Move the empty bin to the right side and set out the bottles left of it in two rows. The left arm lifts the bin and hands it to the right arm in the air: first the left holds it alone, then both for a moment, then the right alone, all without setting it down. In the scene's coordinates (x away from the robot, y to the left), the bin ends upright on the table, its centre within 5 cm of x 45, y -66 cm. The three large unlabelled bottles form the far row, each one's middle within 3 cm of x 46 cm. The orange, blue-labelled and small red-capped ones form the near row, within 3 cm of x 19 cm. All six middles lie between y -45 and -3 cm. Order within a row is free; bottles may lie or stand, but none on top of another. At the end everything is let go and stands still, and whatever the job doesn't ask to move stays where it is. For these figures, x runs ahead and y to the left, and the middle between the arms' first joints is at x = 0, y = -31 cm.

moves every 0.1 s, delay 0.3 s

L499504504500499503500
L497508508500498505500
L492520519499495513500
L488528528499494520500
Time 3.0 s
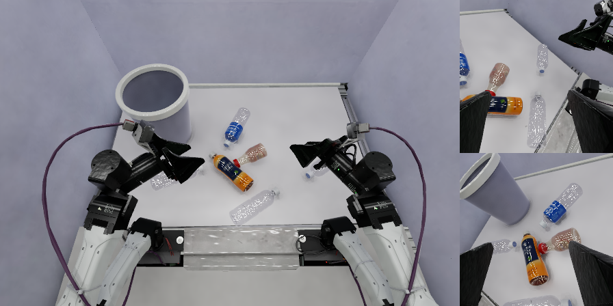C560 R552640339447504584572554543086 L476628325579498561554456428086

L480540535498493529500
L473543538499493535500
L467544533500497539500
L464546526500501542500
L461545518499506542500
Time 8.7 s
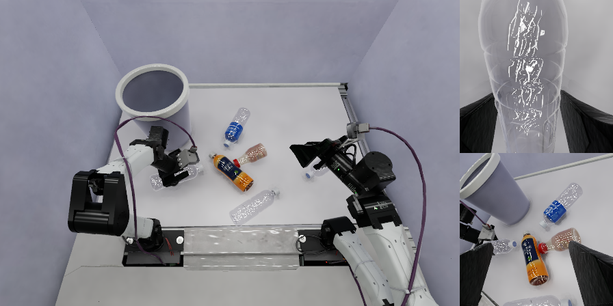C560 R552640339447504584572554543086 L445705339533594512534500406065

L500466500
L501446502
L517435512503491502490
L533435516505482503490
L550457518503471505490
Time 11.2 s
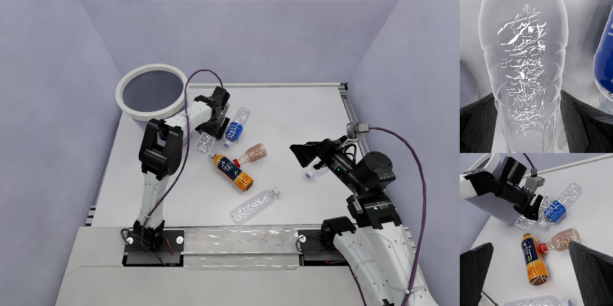C560 R552640339447504584572554543086 L478703388494593536591519464065

L494499509503498501490
L494499508503498501490
L495499507
L497500505
L499500502
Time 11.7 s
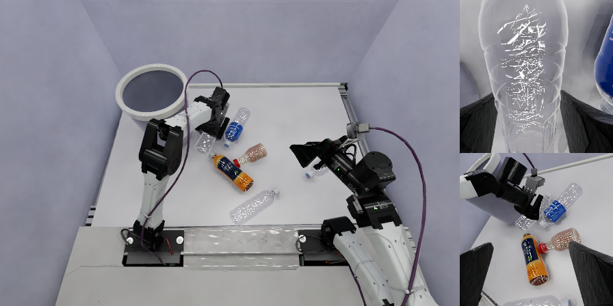C560 R552640339447504584572554543086 L477703389494593537591520465065

hold
hold
hold
L501499500500500500522
L501499500500500500522
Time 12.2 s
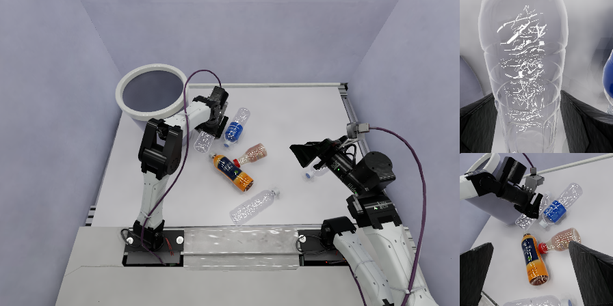C560 R552640339447504584572554543086 L476704391493592539592522466065

L501499500500500500521
hold
L502493499
L503488499
L506470497
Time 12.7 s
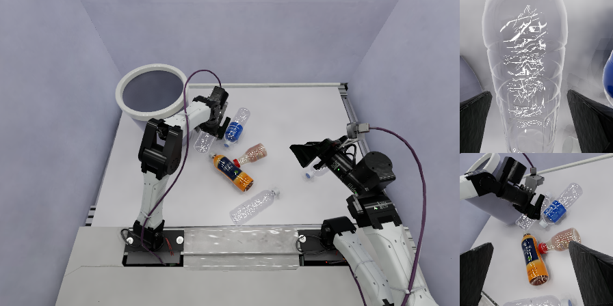C560 R552640339447504584572554543086 L476704391493592539592522466085

L510454496
L525443490498506498500
L539441482496511498500
L558457469492521497500
L570478458488528496500
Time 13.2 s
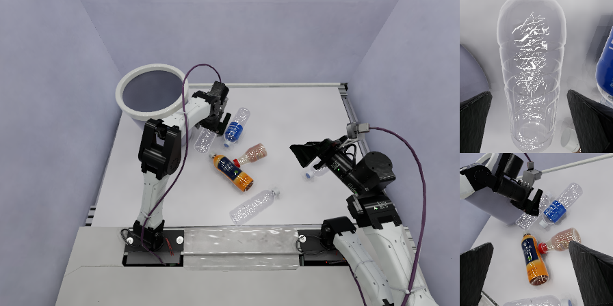C560 R552640339447504584572554543086 L478694393494591541592521468085

L573500449485533497500
L571509446485535497500
L567506448487535495500
L563500451489534494500
L554496457492529493500
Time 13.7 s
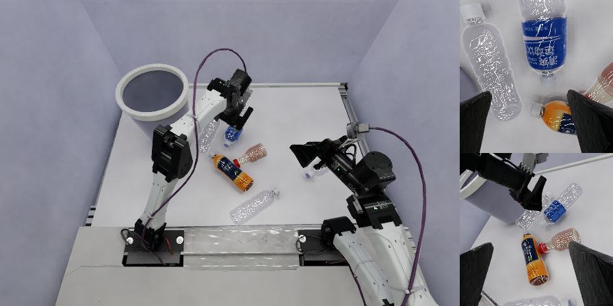C560 R552640339447504584572554543086 L504682384510593537580514442086

L545497461493525494500
L530499468493520496500
L522499476494515497500
L512498484495510498500
L507498487496507499500
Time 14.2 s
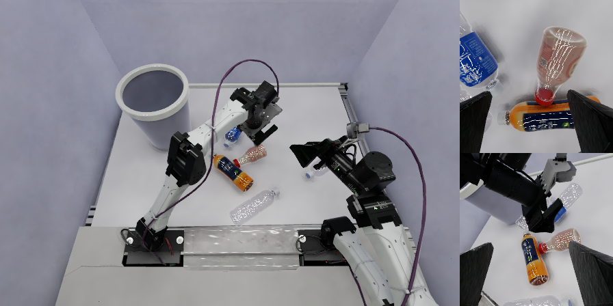C560 R552640339447504584572554543086 L523683370525594524559505419086

L504497488497506499500
L505497489497506499500
L505498489497505499500
L505497489497505498500
L505498491498504499500
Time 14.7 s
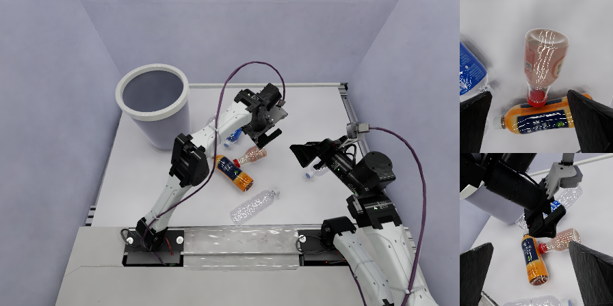C560 R552640339447504584572554543086 L525683369527594521555503417086

L503498493499503499500
L501498496
L499498499
L498498500
L498498500
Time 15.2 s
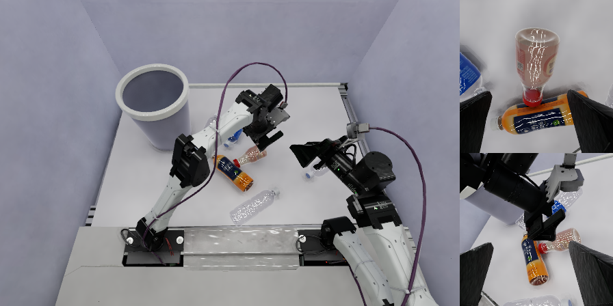C560 R552640339447504584572554543086 L527683366529594518551501414086

L498498500
L498497501
L499495501
L500494502
L500494502
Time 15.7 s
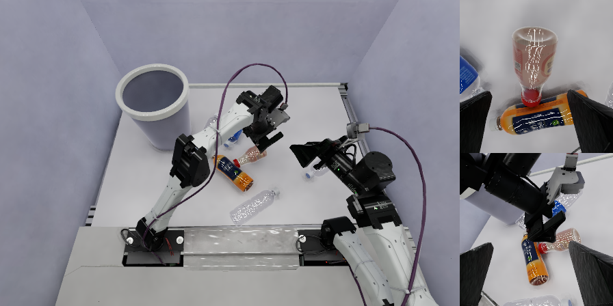C560 R552640339447504584572554543086 L526684365528595517551500414086

L501494503
L500495503
L501497502
L501499502
hold
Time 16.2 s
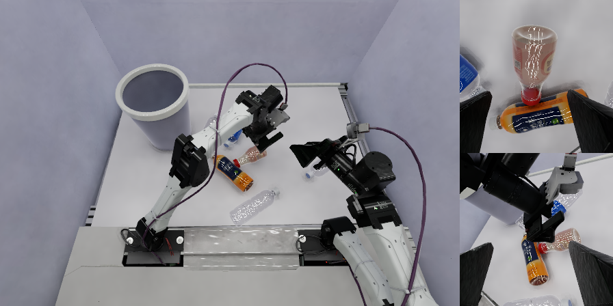C560 R552640339447504584572554543086 L526683365528594517551500414086

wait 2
L506504505502503498500
L511507509505505495500
L509521506504506496500
L504534499501507498500
L505539499500506499500
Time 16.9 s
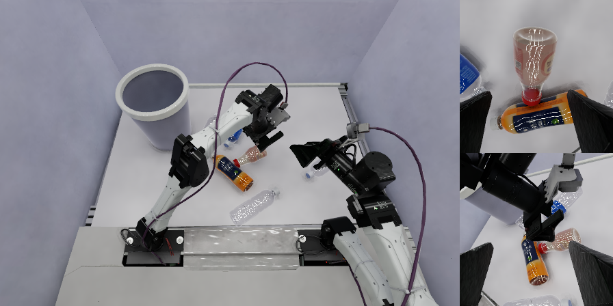C560 R552640339447504584572554543086 L527683366530593519550501414086

L508541501500505499500
L509537502500503498500
L508538500499503499500
L505534498498502500500
L504529497497502501500
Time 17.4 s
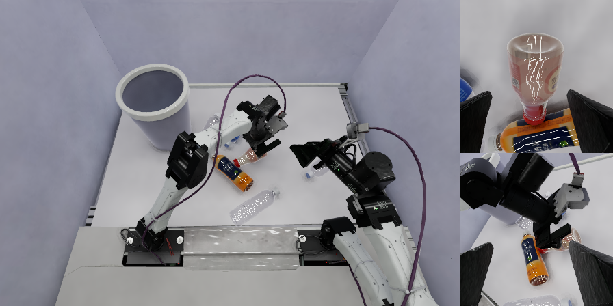C560 R552640339447504584572554543086 L527695366530594518547502412086

L504525496497502501500
L502523495496502502500
L501524493496502503500
L500524492495502503500
L500524492495502503500
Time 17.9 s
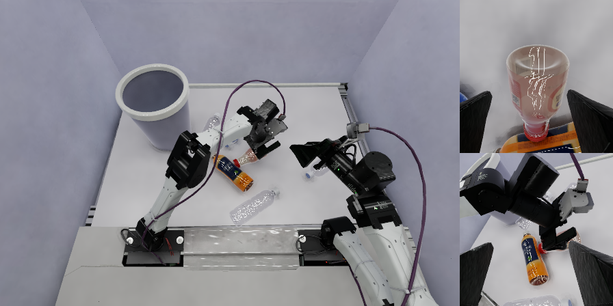C560 R552640339447504584572554543086 L528698367532593520547503412086

L500524492495502503500
L499522492495502503500
L499516493496502502500
L500507496
hold
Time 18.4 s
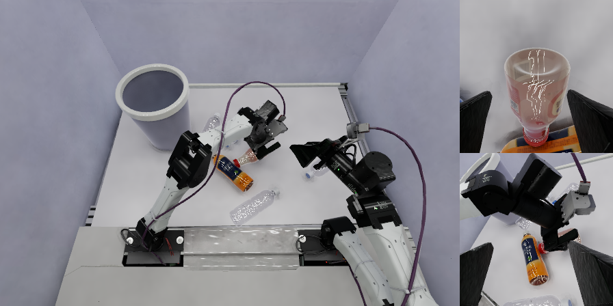C560 R552640339447504584572554543086 L528703366531594517546501411086

L501496501
L500497501
L500497501
L500497501
L500497501
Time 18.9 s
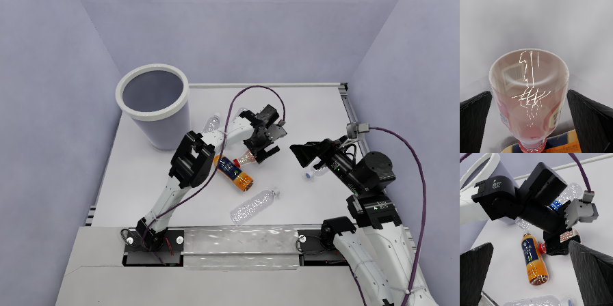C560 R552640339447504584572554543086 L528705365530594515545500411086

L500497501
L500497501
L500497501
L500497501
L500497501
L500497501
L500497501
L500497501
L500497501
L500497501
L500497501501500500460
L500497501501500500460
L500497501501500500460
L500497501501500500460
R502502503498502500500 L500490501501500500460
R504505506495503500500 L500484501501500500460
R510512515488508500500 L497464500501498500460
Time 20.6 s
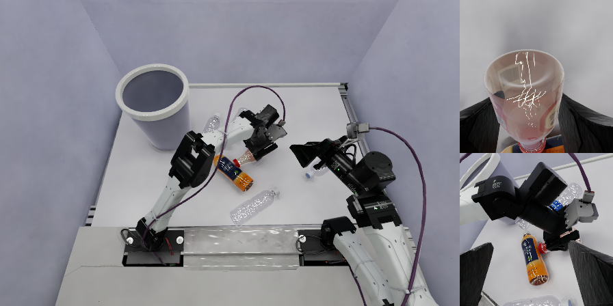C560 R552640339447504584572554543086 L528705365530594515545500411055

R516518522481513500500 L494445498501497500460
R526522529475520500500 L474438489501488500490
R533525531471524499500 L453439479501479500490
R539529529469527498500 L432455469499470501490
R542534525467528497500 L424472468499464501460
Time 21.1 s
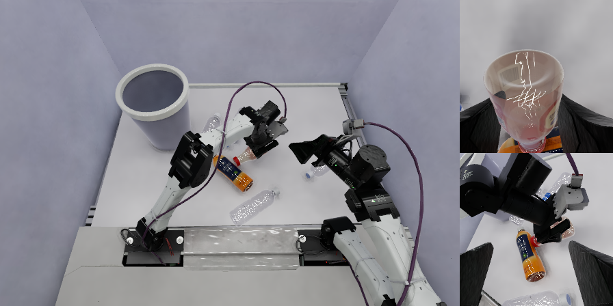C560 R555646345453519586576559529086 L528696365531594516546500411054

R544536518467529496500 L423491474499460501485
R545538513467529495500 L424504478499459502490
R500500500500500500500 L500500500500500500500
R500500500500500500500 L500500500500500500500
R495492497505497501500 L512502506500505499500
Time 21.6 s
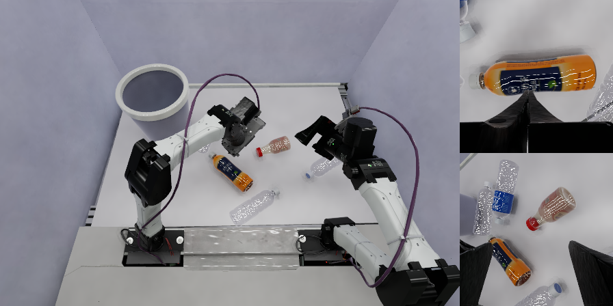C560 R568661356480557580579557479086 L500682350523594524574499433000

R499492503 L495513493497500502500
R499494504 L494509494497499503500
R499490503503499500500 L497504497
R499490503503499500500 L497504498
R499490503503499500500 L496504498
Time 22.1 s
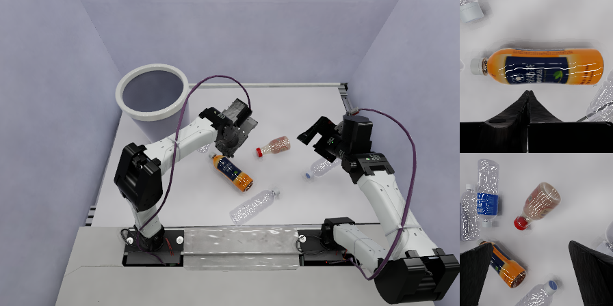C560 R568664356481559578579556476086 L501681351524594526574500432000

R499490503503499500500 L496504498498499501540
R499491502503499500500 L497504498498499501540
R499495501 L497503498498500501540
R499498500 L498503498499500501540
R500498500 L498503499499500501540
R500498501 L499502499499500501530
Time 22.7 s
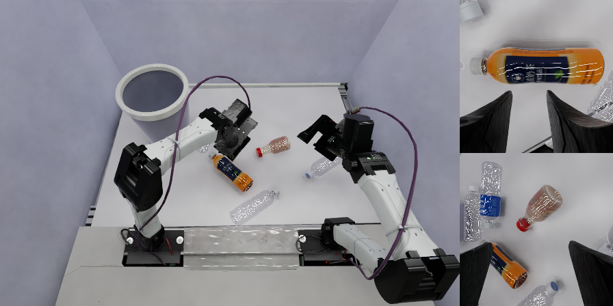C560 R568662356481558579579557477086 L501681350523594525574500432042

L499501500500500500509
hold
hold
hold
L501499502
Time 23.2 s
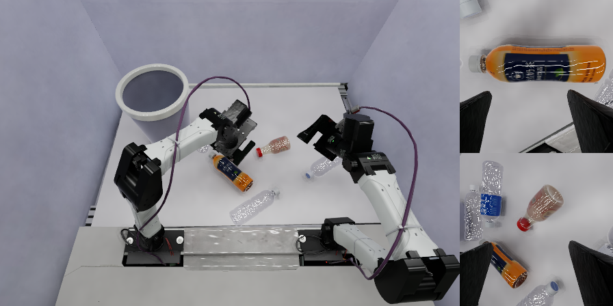C560 R568661356481557580579557478086 L500682350522594524574500432086

L501499502
L501499502
L501499502
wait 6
L501500500
L500500500
hold
hold
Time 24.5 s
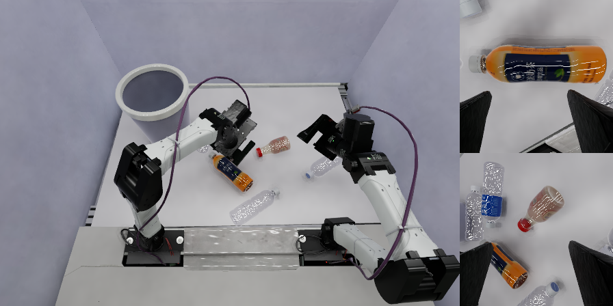C560 R568661357480557580579557479086 L500682350522594525574500433086

hold
hold
hold
hold
hold
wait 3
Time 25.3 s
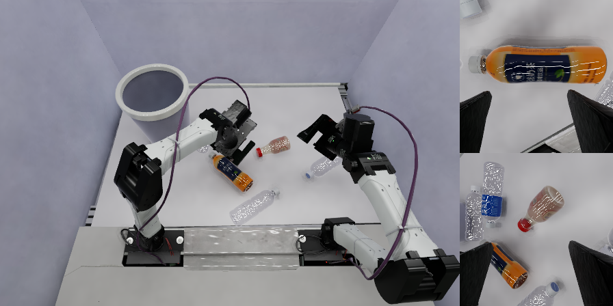C560 R568661357480557580579557479086 L500682350523594525574500433086

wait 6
R503503501498502500500 L505499503500501500500
R506505502496504499500 L509499506500502499500
R514513504489509498500 L524497515502506497500
R521522505482513497500 L538495524503509494500
R534535503474520495500 L557495535505514492500
R543544498468525493500 L567500537506517491500
R548547491464528491500 L575503538507520490500
R550546485463529490500 L579504534508523488500
R549542479464528489500 L579504529509524488500
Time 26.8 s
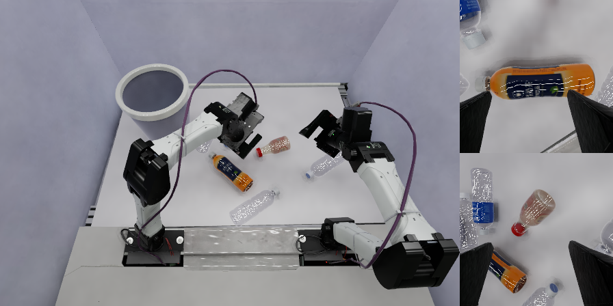C560 R574665361491569572577550461086 L511679360532591527569498427086

R548539473464526488500 L576505526510523488500
R542532471468523488500 L566507519509521489500
R537526471471519489500 L559508514508519490500
R528519472477515491500 L544508507506515493500
R522514474482512492500 L536506505505512494500
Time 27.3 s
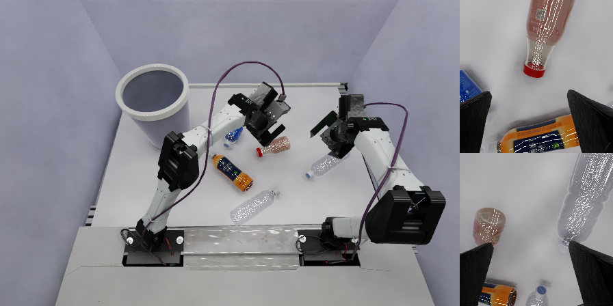C560 R589678360516590541565522427086 L537679372550582527550498413086

R516510478486509494500 L525505501503508496500
R512508480489506495500 L519504499502506497500
R510507483491505496500 L516504498502505498500
R509507484492505496500 L515505498502504499500
R509507485492505497500 L515505498501504499500
